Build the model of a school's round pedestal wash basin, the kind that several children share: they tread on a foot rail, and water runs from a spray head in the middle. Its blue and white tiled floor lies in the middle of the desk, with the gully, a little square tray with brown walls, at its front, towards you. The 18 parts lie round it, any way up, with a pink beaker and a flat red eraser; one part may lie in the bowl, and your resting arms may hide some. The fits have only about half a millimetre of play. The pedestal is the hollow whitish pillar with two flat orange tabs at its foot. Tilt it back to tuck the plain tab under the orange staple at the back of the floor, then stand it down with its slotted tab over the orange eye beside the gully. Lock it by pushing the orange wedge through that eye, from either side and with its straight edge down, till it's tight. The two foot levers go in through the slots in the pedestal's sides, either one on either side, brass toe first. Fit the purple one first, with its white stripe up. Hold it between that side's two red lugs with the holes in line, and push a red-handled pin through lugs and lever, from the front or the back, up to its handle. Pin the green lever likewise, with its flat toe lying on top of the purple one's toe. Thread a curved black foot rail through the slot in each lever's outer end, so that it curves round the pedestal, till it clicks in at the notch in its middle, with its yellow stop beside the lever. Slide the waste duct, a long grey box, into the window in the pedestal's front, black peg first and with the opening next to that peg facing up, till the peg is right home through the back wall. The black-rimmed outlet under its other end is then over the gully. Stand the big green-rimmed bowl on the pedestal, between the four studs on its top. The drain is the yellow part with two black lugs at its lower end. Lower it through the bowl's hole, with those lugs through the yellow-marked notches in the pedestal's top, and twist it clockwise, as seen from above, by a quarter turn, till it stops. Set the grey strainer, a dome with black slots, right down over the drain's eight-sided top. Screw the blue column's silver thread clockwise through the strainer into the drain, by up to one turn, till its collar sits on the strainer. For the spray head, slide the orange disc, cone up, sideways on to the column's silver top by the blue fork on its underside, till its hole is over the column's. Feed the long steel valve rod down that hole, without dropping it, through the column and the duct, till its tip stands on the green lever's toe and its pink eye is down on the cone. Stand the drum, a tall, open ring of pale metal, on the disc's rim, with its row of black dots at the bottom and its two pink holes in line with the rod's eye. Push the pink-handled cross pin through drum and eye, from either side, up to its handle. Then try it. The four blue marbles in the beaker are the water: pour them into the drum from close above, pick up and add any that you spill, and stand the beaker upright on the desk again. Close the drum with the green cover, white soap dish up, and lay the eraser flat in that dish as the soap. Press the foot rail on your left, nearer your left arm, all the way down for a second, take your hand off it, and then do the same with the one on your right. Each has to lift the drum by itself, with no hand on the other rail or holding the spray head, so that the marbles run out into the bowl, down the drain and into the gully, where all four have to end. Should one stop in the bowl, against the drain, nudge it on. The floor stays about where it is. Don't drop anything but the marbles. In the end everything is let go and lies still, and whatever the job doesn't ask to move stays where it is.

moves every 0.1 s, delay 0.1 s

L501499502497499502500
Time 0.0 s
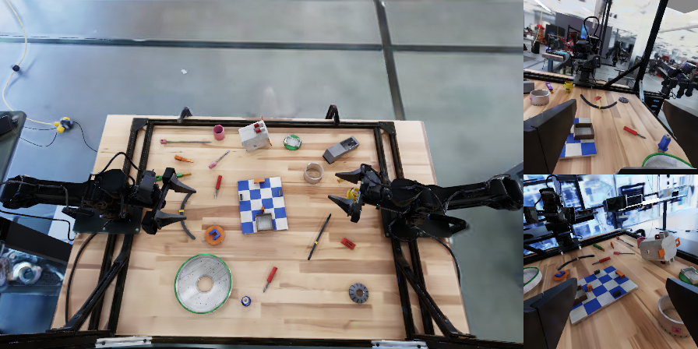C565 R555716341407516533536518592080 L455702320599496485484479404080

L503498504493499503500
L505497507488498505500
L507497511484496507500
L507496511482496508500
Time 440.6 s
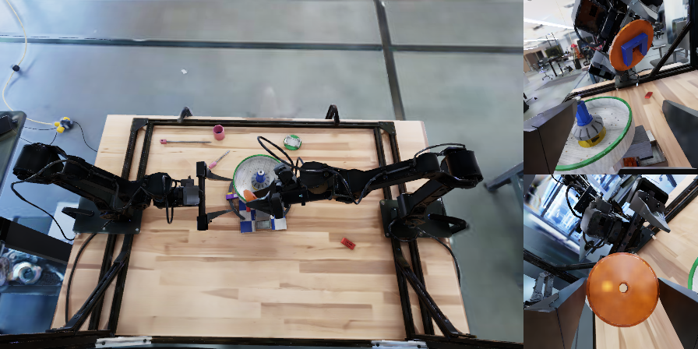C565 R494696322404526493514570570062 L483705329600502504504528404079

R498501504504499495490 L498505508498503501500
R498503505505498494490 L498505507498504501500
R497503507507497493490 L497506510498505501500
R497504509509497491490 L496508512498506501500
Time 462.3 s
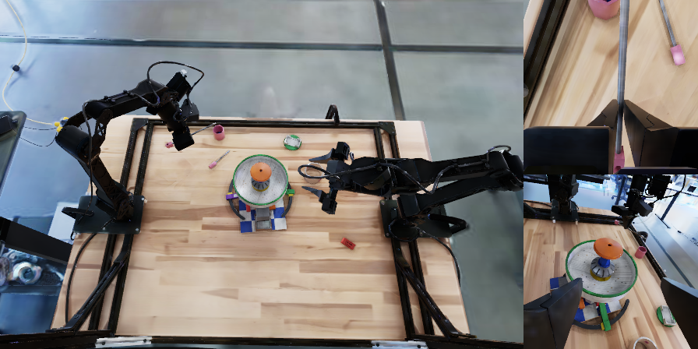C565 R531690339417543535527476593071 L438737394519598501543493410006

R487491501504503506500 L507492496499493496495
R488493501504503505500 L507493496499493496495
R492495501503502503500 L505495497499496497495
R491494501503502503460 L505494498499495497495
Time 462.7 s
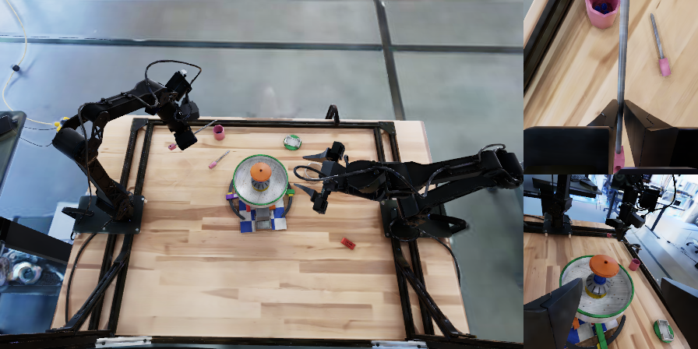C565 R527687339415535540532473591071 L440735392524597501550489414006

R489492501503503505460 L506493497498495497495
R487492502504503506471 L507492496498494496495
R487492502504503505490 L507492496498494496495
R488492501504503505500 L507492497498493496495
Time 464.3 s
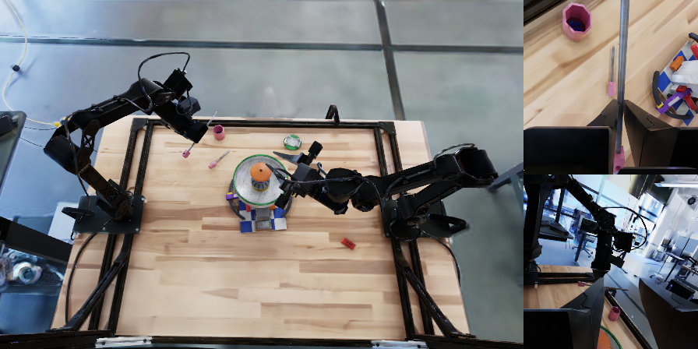C565 R507674342418500557553466577030 L452723384544590496573462444006

R492494501502502504500 L509490495496494495495
R493496501502502503500 L508491495495494496495
R493495500502502503500 L509490494494493496495
R493494501502502504500 L510488494493492495495
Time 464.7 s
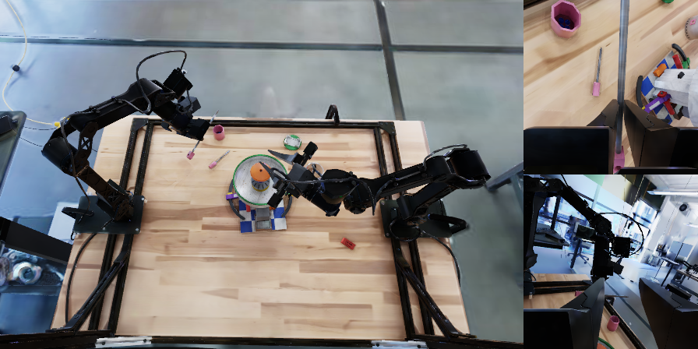C565 R503672342419494559557466575030 L455720382549587494576454454006

R494496501502501503500 L508490495494493496495
R495497501502501502500 L508490495495494496495
R495497500502501502500 L509489494494494496495
R495497500502501503500 L510488493493493496495
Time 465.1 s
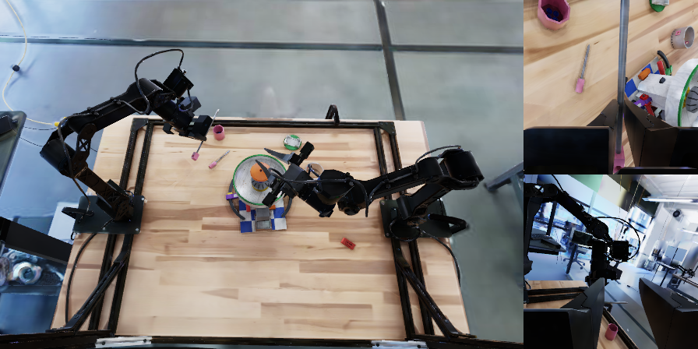C565 R501670342420490559559466573030 L458717380554584491577446466006

R496497500 L508490495494494496495
R496497500501501502500 L508490495493494496495
R496497500 L509489495492494496495
R496498500501501502500 L510487494492494496495
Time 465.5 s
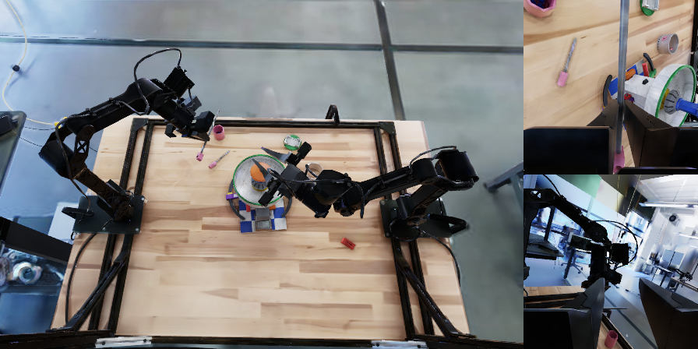C565 R499669342421486560561466572030 L462713378559580488577440478006

R497498501 L509490494493495497495
L509490494493495497495
L509489494493494497495
L510488494492494496495
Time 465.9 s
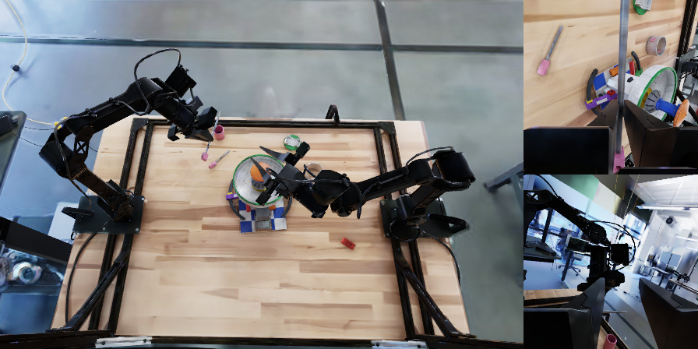C565 R499668342422485560562466571030 L465709375563576484576436491006

L508489495493495497495
L508489495492495497495
L509489494492495497495
L510488493491495497495
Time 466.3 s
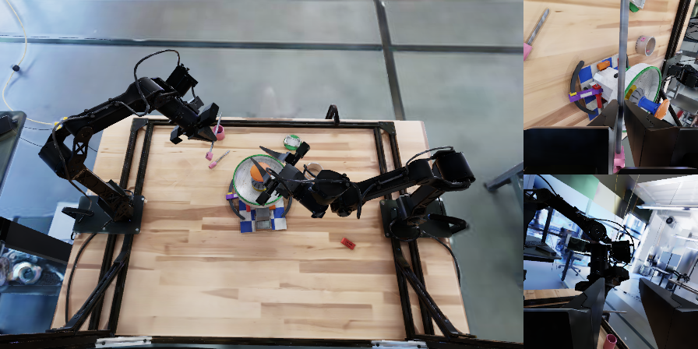C565 R499668342422485560562466571030 L468706373567572480574433504006

L509489495492496497495
L508488495492496497495
L509488494491496498495
L509488494490495498495
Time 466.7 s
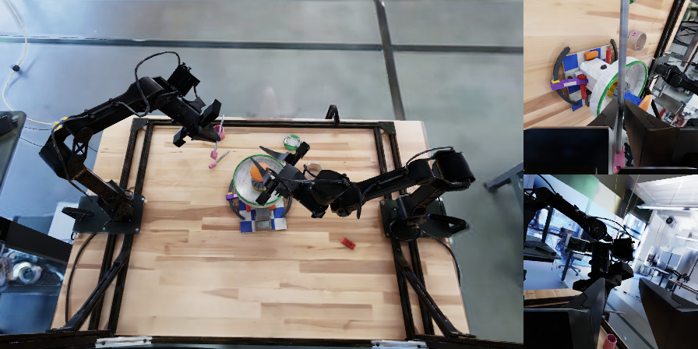C565 R499668342422485561562466571030 L472702370570568477571432516006

L508490494491496498495
L509490494492497498495
L509489494491497498495
L510488494490496498495
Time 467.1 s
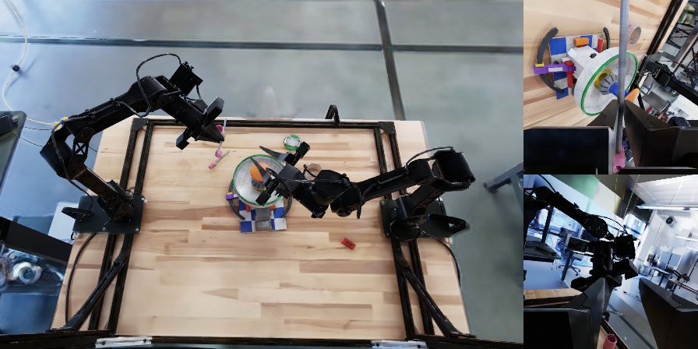C565 R499668342422485561562466571030 L475698368572563472569433528006

L508489495491497498495
L508489494491497499495
L509488494490497499495
L509488493489497499495
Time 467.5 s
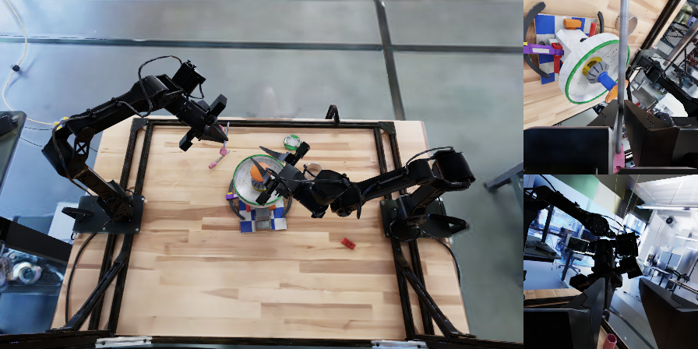C565 R499668342422485561562466571030 L479694365574558467567438541006

L508490495491498499495
L508490494491498499495
L509489494491498499495
L509489494491498500495
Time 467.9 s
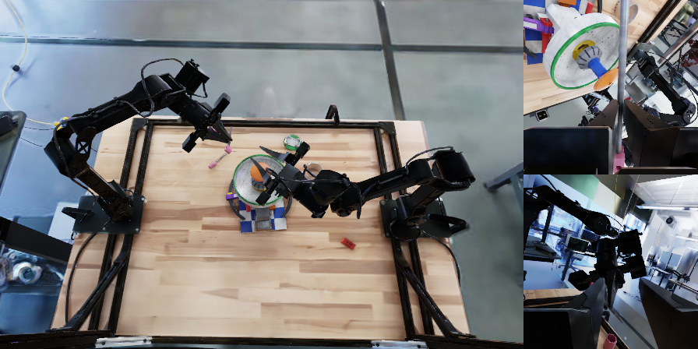C565 R499668342422485561562466571030 L482691363576553463565443551006

L508490495491499500495
L505493496494499500495
L504494496495499500495
L505494497495499500495
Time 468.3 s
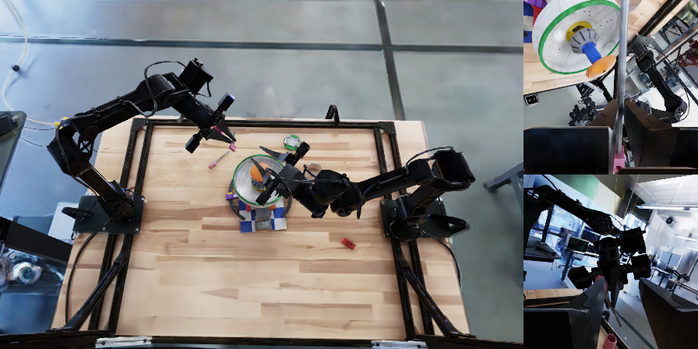C565 R499668342422485561562466571030 L484689361576550459564449557006

L505492496494500500495
L505493496494500500495
L505493496495499500495
L504494497495499500495
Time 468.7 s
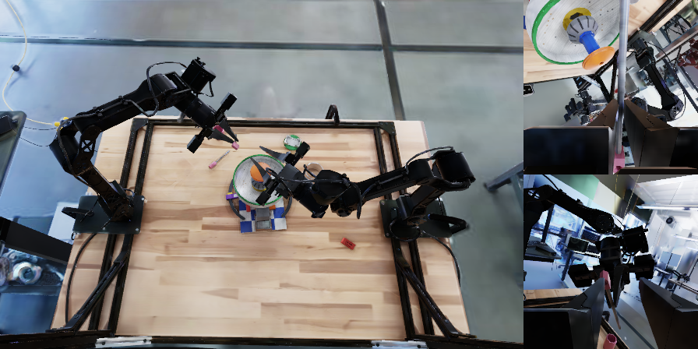C565 R499668342422485561562466571030 L486687359576547456564454561006

L503495498496499500495
L503495498496500500495
L504495497497500499495
L503495498496500500495
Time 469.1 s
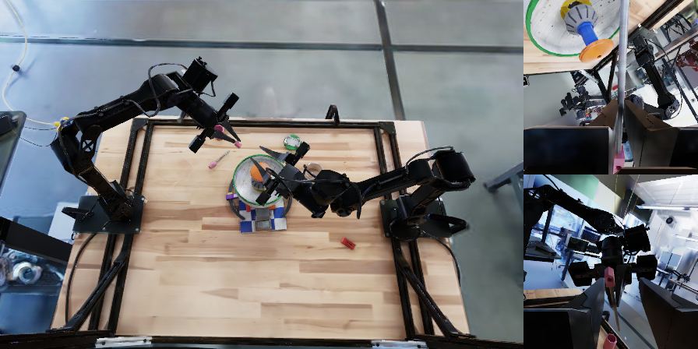C565 R499668342422485561562466571030 L488685359576545454564457564006

L502495498496500500495
L503495498496500500495
L503496498497499500495
L502496498
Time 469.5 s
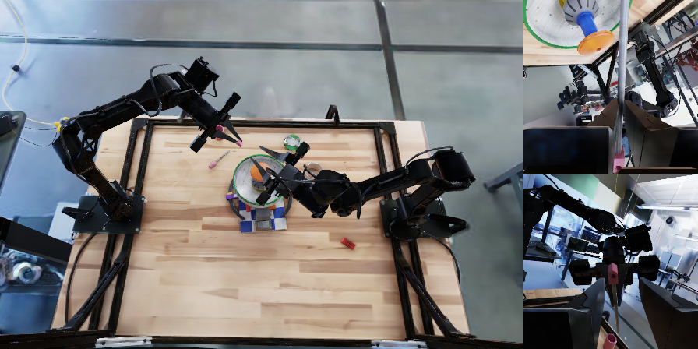C565 R499668342422485561562466571030 L489684358576543452564461567006

L502496498498500500495
L502496498497500500495
L503495498496500500495
L503496498496500501495
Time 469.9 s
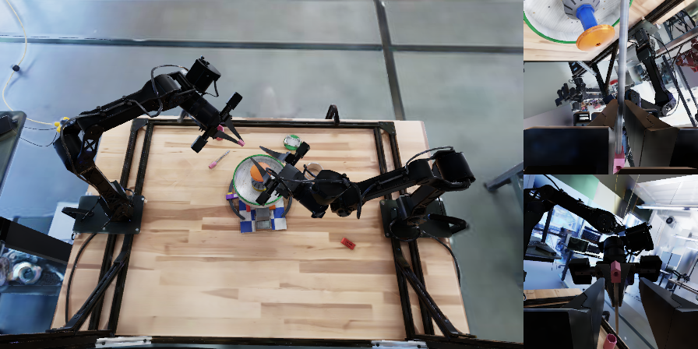C565 R499668342422485561562466571030 L490683357576541450564464568006

L502497499
hold
hold
L500498500
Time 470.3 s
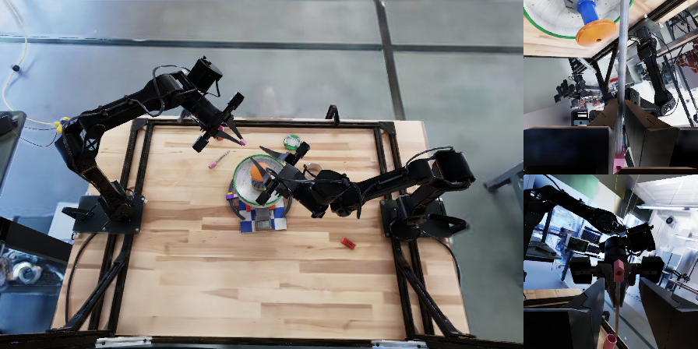C565 R499668342422485561562466571030 L490682357576541450564466569006

L499498500
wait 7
R497500501
R495500502
R493499505501501501500
R492498506
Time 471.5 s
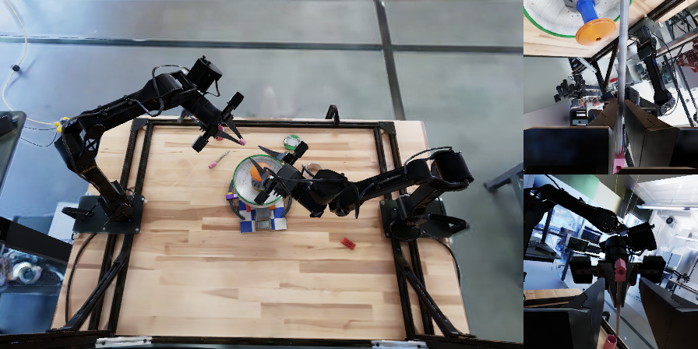C565 R497669343422485561562466571030 L490682357576541449564466569006

R492498506
R493498505
R494499504
R494499504
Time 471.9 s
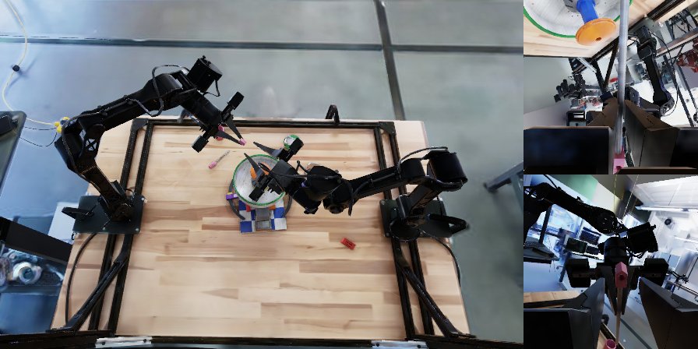C565 R494668346422484561562466570030 L490682357576541449564466569006

R496499503
R496498502
R496499503
R496499504
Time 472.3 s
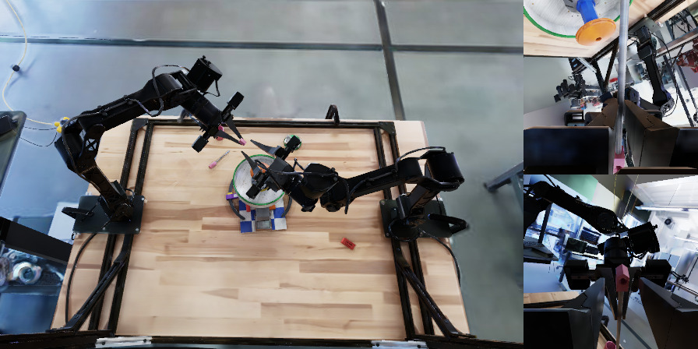C565 R493668347422484561562466570030 L490682357576541449564466569006

R497500503
R497499502
R497498503
R496498502
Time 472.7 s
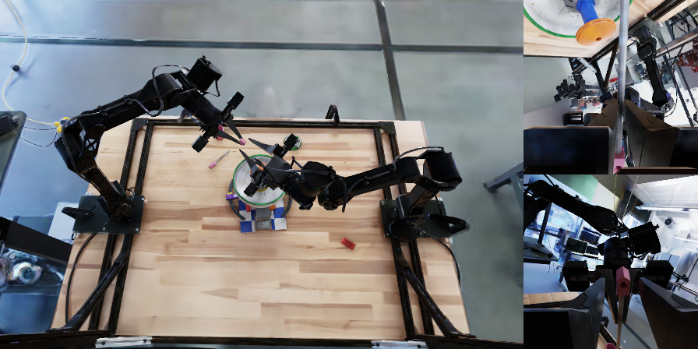C565 R492668348422484561562466570030 L490682357576541449564466569006

R497499501
R497500502
R496499503
R497498503
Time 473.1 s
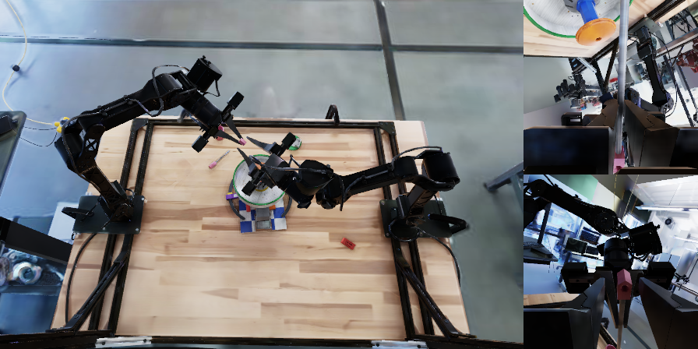C565 R490667349422484561562466570030 L490682357576541449564466569006

R497499502
R497499502
R498498502
R499499502500500501470
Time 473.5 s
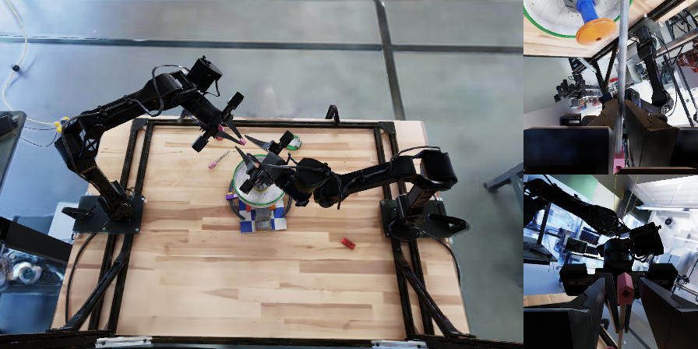C565 R489667350422484561562466570030 L490682357576541449564466569006

R499500500500499500470
R500499500500500500482
R500500499500500500488
R500501500500500500488
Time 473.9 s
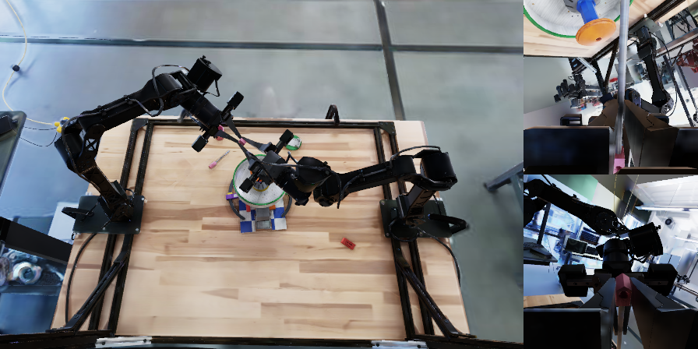C565 R489667350422484561562466570012 L490682356576541449564466569006

R500500500500500500488
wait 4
L501500499500500500514
L501500499500500500510
L500500500500500500507
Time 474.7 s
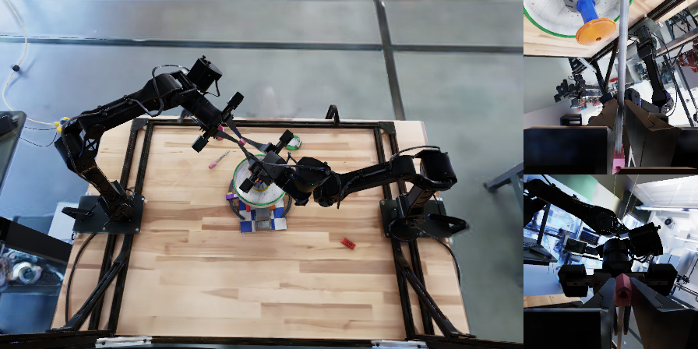C565 R489667350422484561562466570012 L490682356576541449564466569015

hold
hold
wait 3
L497499502
L494498504
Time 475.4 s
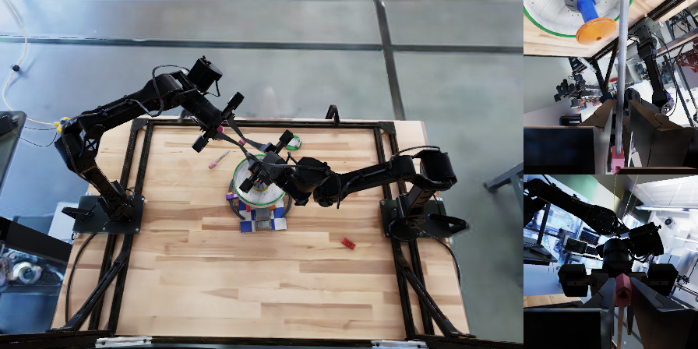C565 R489667350422484561562466570012 L490682357576541449564466569015

L491495506
L488493507
L488493507
L489495506
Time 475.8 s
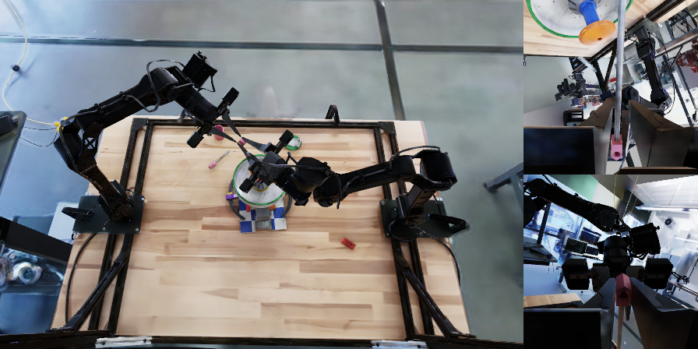C565 R489667350422484561562466570012 L486680359576541450564466569015

L491495506
L492496505
L496498503
L496498503
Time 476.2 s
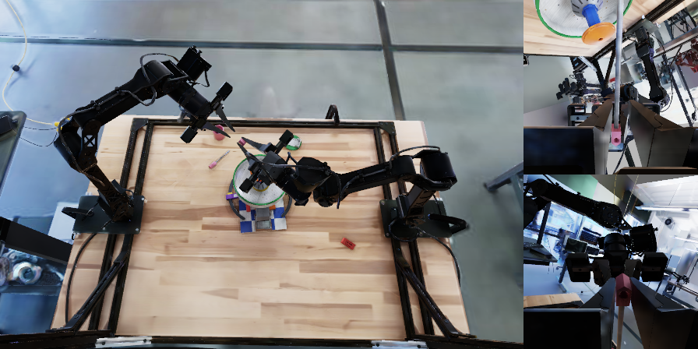C565 R489667350422484561562466570012 L482678361576541449564466569015

L496497502
L496497502
L497498502
L497498502
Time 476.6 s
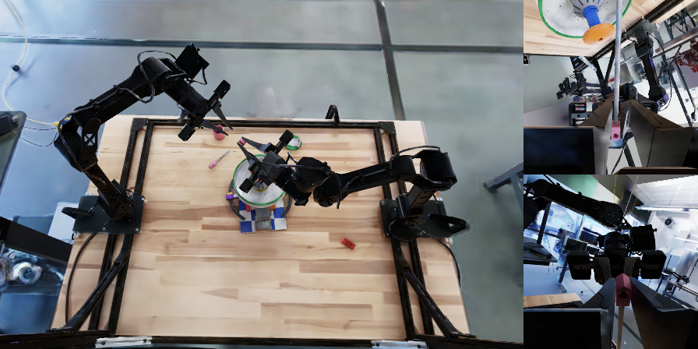C565 R489667350422484561562466570012 L481678362576541449564466569015

L497498502
L497498502
L496498502
L498499501
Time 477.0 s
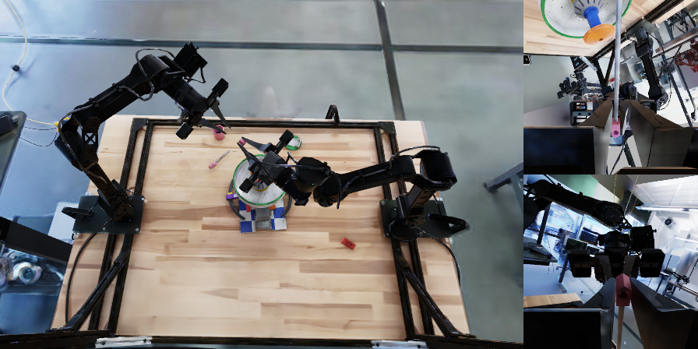C565 R489667350422484561562466570012 L480677363576541449564466569015

hold
hold
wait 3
R502498500497500499490 L497498500504499499500
R504496500493500498490 L495498500507498499500
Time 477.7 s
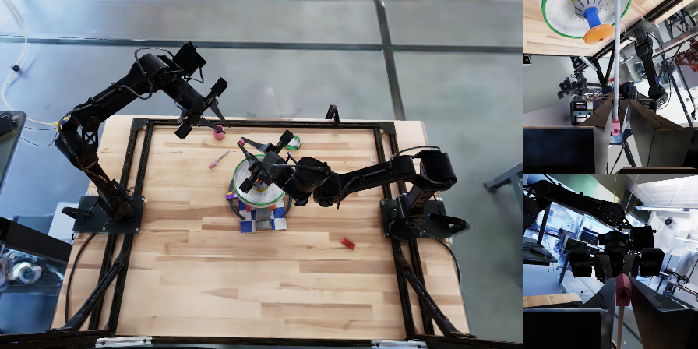C565 R489667350422485561562466571012 L479677363576541450564465568015

R508491501489500498490 L494499498511498499500
R510489501487501497490 L494501496513499500500
R509492500489501497490 L495501495512499500500
R509491499489501497490 L496504494513499500500
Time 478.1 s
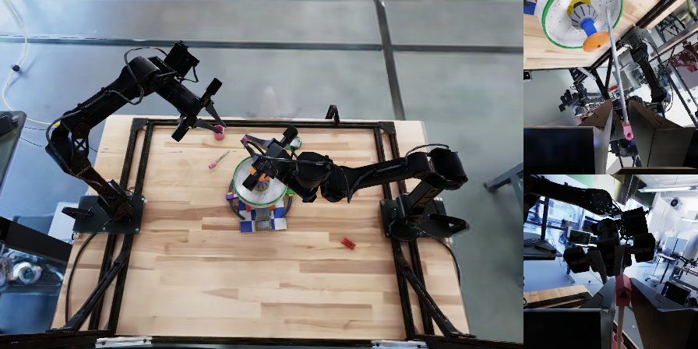C565 R492663350423497563562476575012 L477676362578547459562453563015

R509491500488500497490 L498507493514500501500
R509490500488501498490 L498508493513500502500
R509491500489501498490 L499508494513500502500
R510490500488501497490 L499509493514500503500
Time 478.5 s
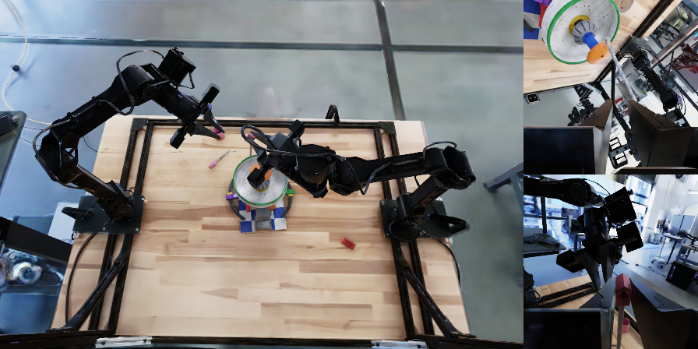C565 R496660349423509564562486577012 L476679360577555468562444554015

R509491500489500498490 L500509493512500503500
R509492499489500498490 L500510493513500503500
R508493500489501497490 L500512493515500503500
R507493500491501498490 L500510494512500502500
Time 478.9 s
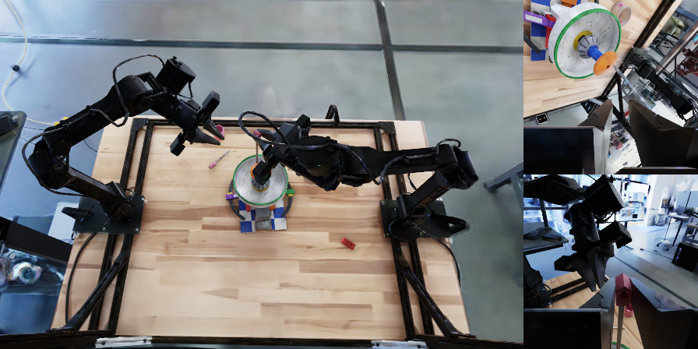C565 R499656349424522562562497578012 L476682356575563479565437542015

R504501500495500499490 L500510494512500502500
R501507500 L500512493514501503500
R500507500499500499490 L501509494513501503500
R500506500 L501509495513500502500
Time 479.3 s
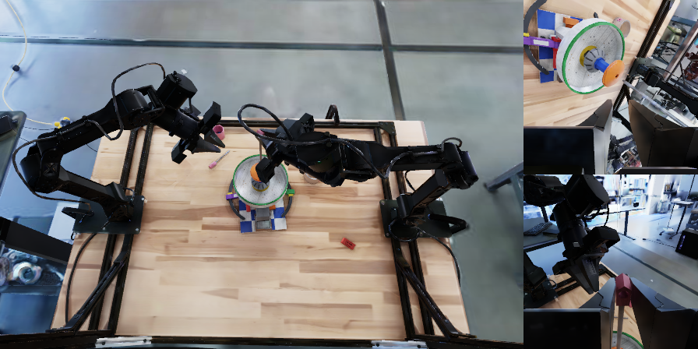C565 R500657349425525561562499578012 L476686354573568490568432529015

R500506500 L501511493515500502500
R500506500 L500509495512500502500
R500503500 L500508496513500502500
L501510494516501502500
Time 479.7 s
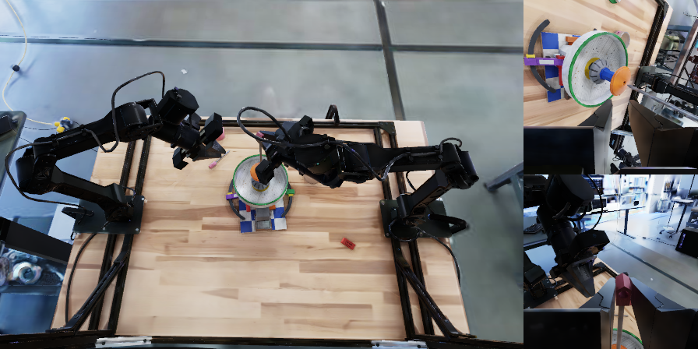C565 R500659349425526561563499578012 L476689351571570501569429517015

L501511492520501502500
L501510493520500502500
L501509493520500501500
L501508493520500501500
